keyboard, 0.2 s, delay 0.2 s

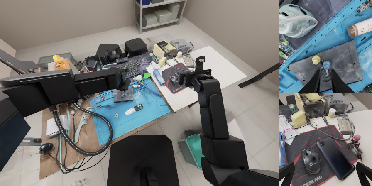R 283 407 347, 6 54 84, 99 -16 3, 99. L -104 521 313, 2 100 7, 96 0 -28, 17. Base. Camera 565, 0 87 48, 100 0 0

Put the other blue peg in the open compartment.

L> f4 s1
